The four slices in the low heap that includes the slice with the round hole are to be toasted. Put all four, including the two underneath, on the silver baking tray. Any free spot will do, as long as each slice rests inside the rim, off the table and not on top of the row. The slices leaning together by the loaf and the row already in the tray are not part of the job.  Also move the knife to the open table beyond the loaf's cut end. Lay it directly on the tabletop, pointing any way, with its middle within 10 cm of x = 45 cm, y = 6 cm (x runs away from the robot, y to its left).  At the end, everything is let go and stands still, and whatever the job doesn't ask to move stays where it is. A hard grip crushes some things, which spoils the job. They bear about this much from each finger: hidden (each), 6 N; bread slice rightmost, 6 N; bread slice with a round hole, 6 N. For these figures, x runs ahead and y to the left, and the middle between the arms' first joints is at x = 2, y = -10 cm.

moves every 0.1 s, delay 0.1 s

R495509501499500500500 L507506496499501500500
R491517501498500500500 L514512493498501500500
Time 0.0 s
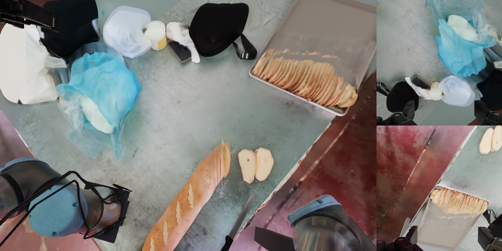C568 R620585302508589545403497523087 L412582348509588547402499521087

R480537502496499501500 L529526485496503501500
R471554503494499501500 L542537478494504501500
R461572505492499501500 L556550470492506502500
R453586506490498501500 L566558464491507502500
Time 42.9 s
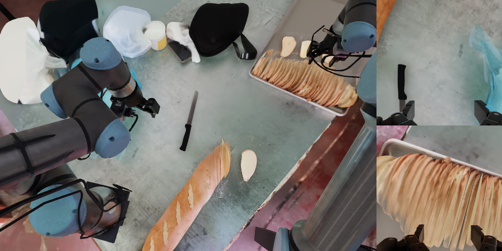C568 R612693388500600499403500524071 L444667331500600500402500522087

R424498414
R423498414501497500500
R424498414501497499500
R424499414501497499500
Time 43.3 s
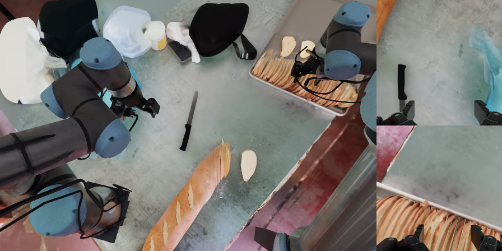C568 R594693367499600499402499522071 L444667331500600500402500522087

R424501414501497499500
R424504415
R425509415500497500500
R426514416
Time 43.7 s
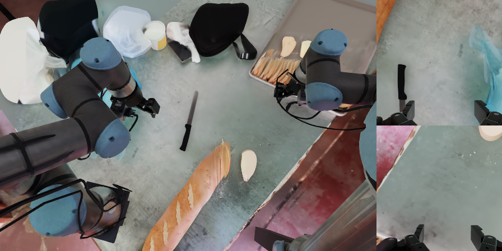C568 R575693346500600499402500520071 L444667331500600500402500522087

R427521416
R427526417
R429529420501498500500
R432530422
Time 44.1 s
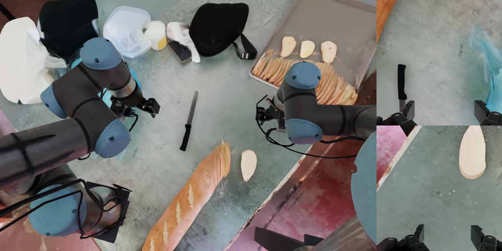C568 R558698326499600499402500518071 L444667331500600500402500522087

R442526434
R452522445
R467516461
R480510476
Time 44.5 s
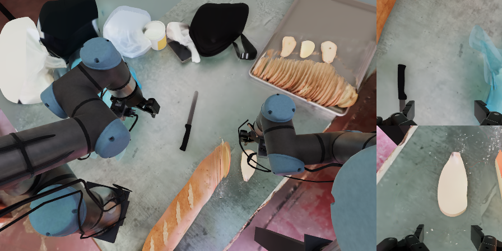C568 R544704310500600499401500517071 L444667331500600500402500522087

R489505487
R494502493
R497501497
R498501498
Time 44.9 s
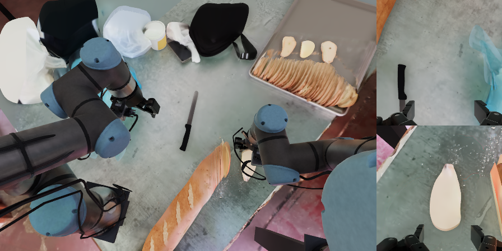C568 R540706305500600500401500517071 L444667331500600500402500522087

hold
hold
hold
hold
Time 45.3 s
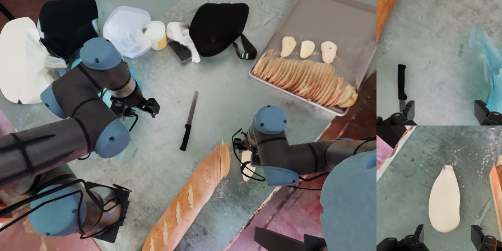C568 R539706305500600500401500517071 L444667331500600500402500522087

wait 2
R500503492
R499507484
R497513476
R496517470500501500500
R496522473
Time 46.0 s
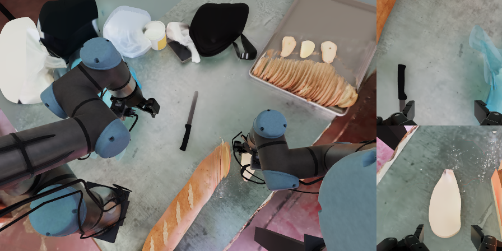C568 R539708302500600500401500517071 L444667331500600500402500522087

R497525478
R497524482
R497523485
R498516489
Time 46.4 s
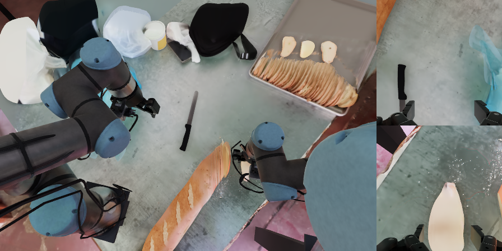C568 R538713296500600500402500517071 L444667331500600500402500522087

R499510493
R499506496
R500503498
R500501499500500500481
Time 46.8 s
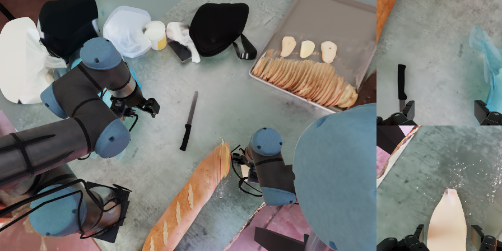C568 R538716294500600500402500517071 L444667331500600500402500522087

R500501499500500500481
R500500500500500500481
hold
R500500500500500500491
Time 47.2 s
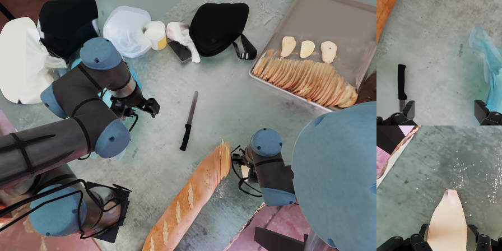C568 R538717294500600500402500517061 L444667331500600500402500522087

hold
R500489500
R500479500
R500469500
R500462500
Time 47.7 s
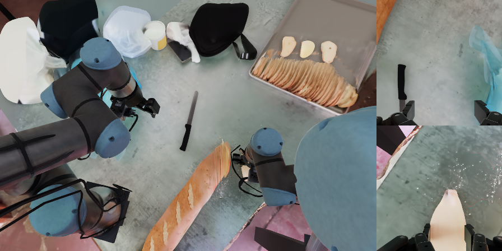C568 R538715294500600500402500517052 L444667331500600500402500522087

R500469500
R500478499
R500487499
R500493500
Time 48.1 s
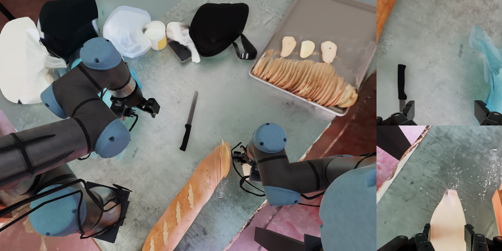C568 R538708294500600500402500517052 L444667331500600500402500522087

R500496500
R500498500
hold
hold
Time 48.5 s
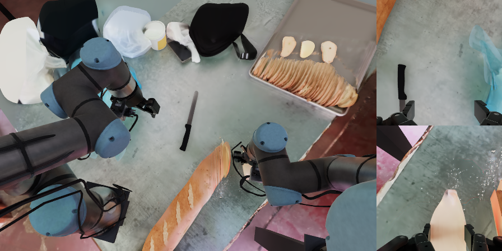C568 R538706294500600500402500517052 L444667331500600500402500522087

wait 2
R507496508
R515492515
R532484531
R546478544500501500500
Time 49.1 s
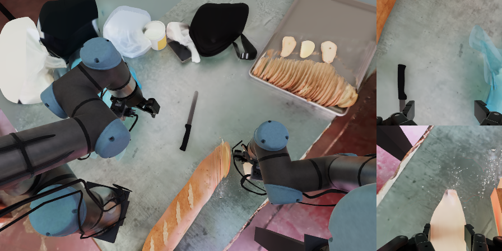C568 R539705295500600500402500517052 L444667331500600500402500522087

R560471557
R569467565500502500500
R575467570
R579468573500502500500
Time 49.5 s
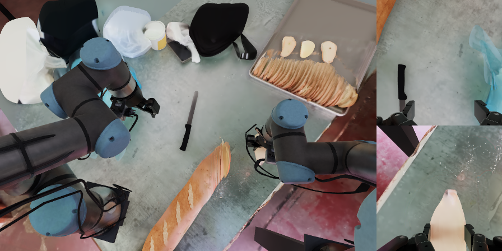C568 R552699308500600500402500518052 L444667331500600500402500522087

R581474575
R583479577500502499500
R584487577500503500500
R584494577
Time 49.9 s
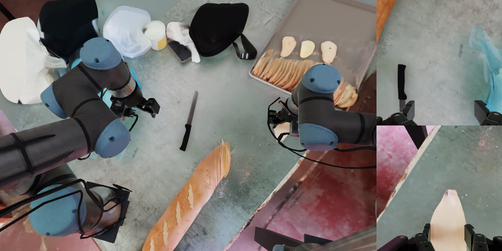C568 R570692326500600500402500520052 L444667331500600500402500522087

R585498578
R585500578499502500500
R585501578499502500500
R584502578499503500500
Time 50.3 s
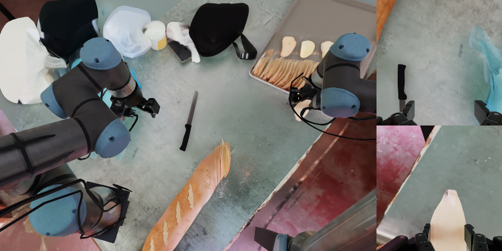C568 R590691346500600500402500522052 L444667331500600500402500522087

R585502578
R585503578
R585503578500502500500
R585503578500502500500
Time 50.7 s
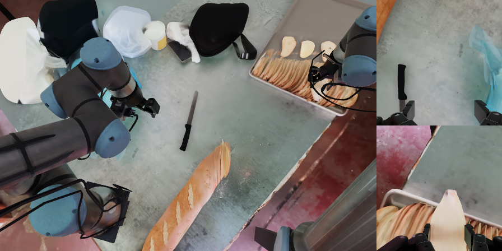C568 R610691365500600500403500524052 L444667331500600500402500522087

R584503577
R584503577500503500500
R583503576
R582503575
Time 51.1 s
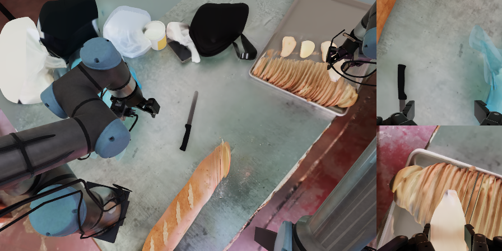C568 R629691384500600500403500525052 L444667331500600500402500522087

R577503571
R572503567
R563514559
R556525552
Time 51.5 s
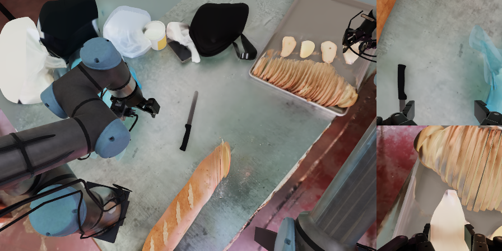C568 R648690403500600500404500527052 L444667331500600500402500522087

R540544535
R526559521
R515562510
R508561503
